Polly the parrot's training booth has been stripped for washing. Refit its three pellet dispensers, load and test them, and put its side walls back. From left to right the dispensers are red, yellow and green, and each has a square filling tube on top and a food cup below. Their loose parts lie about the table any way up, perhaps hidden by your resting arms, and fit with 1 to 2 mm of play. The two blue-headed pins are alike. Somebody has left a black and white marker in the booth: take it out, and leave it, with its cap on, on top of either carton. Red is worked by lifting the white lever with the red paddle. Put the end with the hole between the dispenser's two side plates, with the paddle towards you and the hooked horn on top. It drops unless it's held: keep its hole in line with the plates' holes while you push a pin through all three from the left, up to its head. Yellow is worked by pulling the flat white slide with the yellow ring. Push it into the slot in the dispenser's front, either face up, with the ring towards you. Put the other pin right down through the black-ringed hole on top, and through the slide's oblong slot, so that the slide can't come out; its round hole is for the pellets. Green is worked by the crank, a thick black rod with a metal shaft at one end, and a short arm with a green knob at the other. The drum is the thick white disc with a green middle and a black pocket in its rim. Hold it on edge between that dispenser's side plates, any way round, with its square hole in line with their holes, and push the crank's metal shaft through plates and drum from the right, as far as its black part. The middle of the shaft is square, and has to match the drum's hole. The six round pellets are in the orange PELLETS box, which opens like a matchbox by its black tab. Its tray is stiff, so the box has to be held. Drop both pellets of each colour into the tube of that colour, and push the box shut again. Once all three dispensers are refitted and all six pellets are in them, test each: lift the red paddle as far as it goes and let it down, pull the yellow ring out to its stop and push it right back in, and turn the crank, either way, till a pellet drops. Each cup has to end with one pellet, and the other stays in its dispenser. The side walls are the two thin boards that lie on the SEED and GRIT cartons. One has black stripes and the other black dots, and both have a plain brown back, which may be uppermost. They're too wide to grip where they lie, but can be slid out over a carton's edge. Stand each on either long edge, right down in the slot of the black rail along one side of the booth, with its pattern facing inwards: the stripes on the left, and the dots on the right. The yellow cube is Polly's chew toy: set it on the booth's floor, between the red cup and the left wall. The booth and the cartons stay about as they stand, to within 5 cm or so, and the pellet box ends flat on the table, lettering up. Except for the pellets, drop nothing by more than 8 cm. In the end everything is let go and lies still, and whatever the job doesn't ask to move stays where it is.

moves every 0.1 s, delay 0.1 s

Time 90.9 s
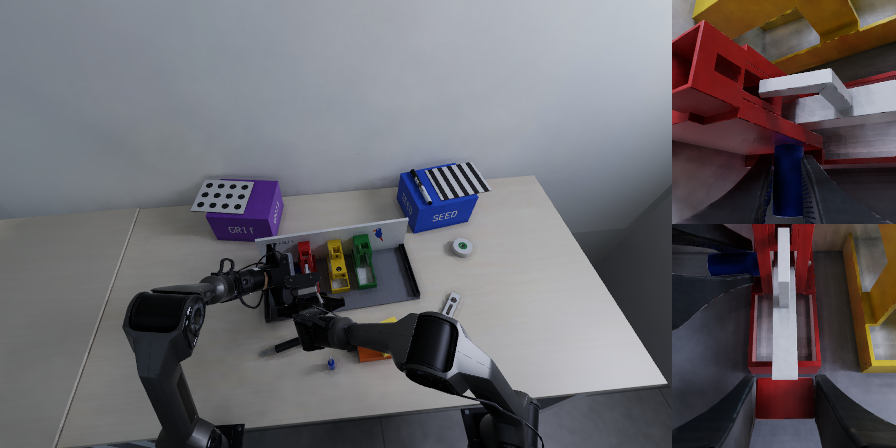C552 R476708349487573567599504515045 L470707368558560555514559420028

R501509498 L498503499
R503514497498500498500 L496504500
R503515497497500498500 L496504499
R503515496497500498500 L496504499
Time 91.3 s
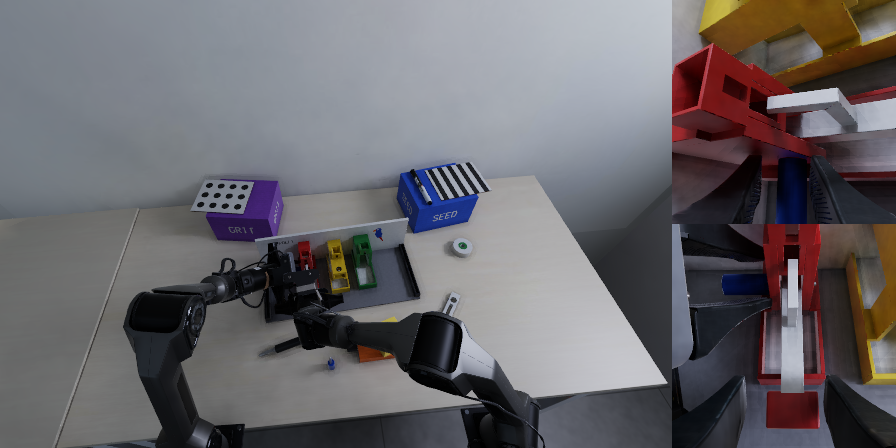C552 R476706349486572568599505516046 L470706369559560555514559421029

R504508490497500498500 L489499495
R505501484497500498500 L482494490
R507495477497501497500 L475487483
R509493471496501496500 L470484478
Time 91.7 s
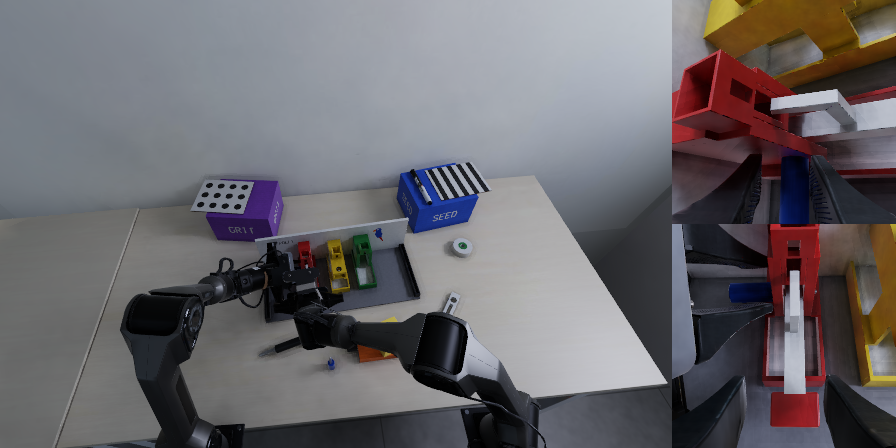C552 R476701347484571569598506517046 L468703367559559555513560421029

R510498473496501496500 L472487479498499502500
R510503478496501496500 L477492482498499502500
R509511485496501496500 L485498487498499502500
R508517490496501495500 L489503491498499502500
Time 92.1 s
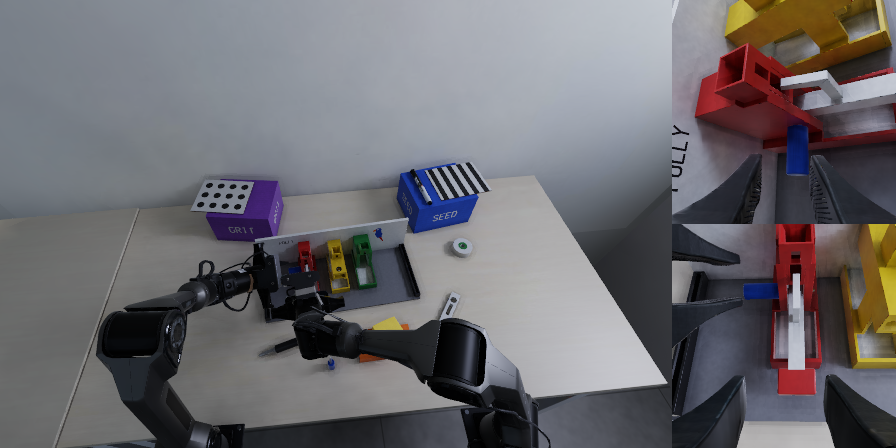C552 R476694342483571569598507517046 L463698362559559555513560421029

R507520493496501495500 L492505494498498502500
R507520493496501495500 L492506494498498502500
R507520493496501496500 L492506495498498502500
R506520493496501496500 L492506495498498502500
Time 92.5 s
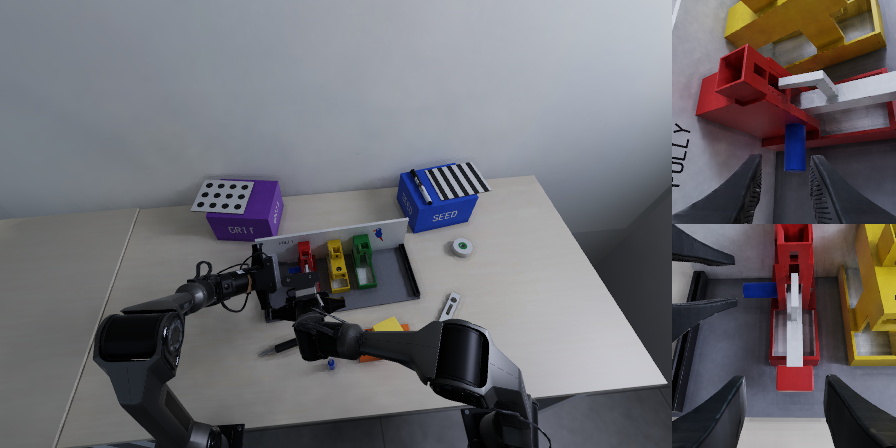C552 R477695341484571569598506517046 L463698362559559555514560421029

R506520494496501496500 L492505496
R506519494496501496500 L492505496
R506519494496501496500 L492505496
R506519494496501496500 L492505496
R506520494496501496500 L492505496
